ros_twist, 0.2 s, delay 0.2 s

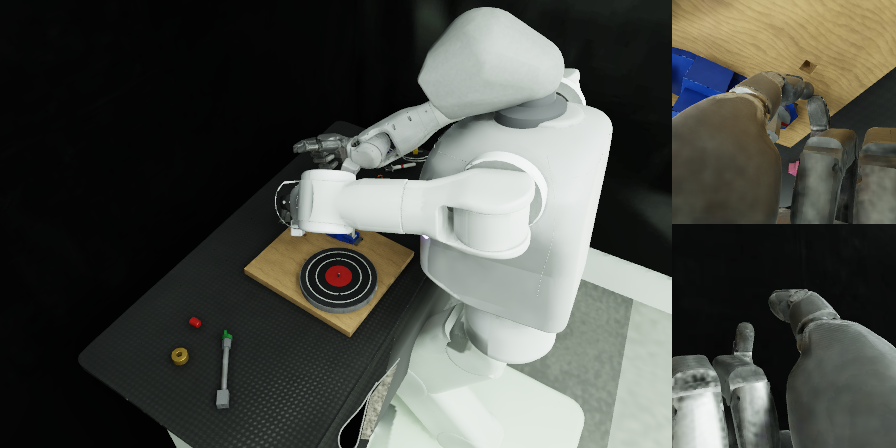R 604 -121 197, 56 83 5, -68 42 60, 25, tips -43 -79 196, -38 -110 194, -21 -77 97, -3 -80 91, 17 -87 79. L 498 13 55, 0 0 -100, 94 -34 0, 9, tips -40 91 190, -39 107 190, -20 80 101, 0 82 92, 19 85 84. Camera -75 837 1086, 35 -61 -71, -86 -51 1

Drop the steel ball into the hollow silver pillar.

right_twist: {linear: {x: 0.000, y: 0.000, z: 0.000}, angular: {x: 0.00, y: 0.00, z: 0.00}}
right_gripper: {position: 0.027}
right_thumb: {thumb_x: 0.000, thumb_y: 0.000, thumb_z: 0.000}
right_index: {index_x: 0.000, index_y: 0.000, index_z: 0.000}
right_middle: {middle_x: 0.000, middle_y: 0.000, middle_z: 0.000}
right_ring: {ring_x: 0.000, ring_y: 0.000, ring_z: 0.000}
right_little: {little_x: 0.000, little_y: 0.000, little_z: 0.000}
left_twist: {linear: {x: 0.000, y: -0.001, z: -0.004}, angular: {x: 0.00, y: 0.00, z: 0.00}}
left_gripper: {position: 0.000}
left_thumb: {thumb_x: 0.000, thumb_y: 0.000, thumb_z: 0.000}
left_index: {index_x: 0.000, index_y: 0.000, index_z: 0.000}
left_middle: {middle_x: 0.000, middle_y: 0.000, middle_z: 0.000}
left_ring: {ring_x: 0.000, ring_y: 0.000, ring_z: 0.000}
left_little: {little_x: 0.000, little_y: 0.000, little_z: 0.000}
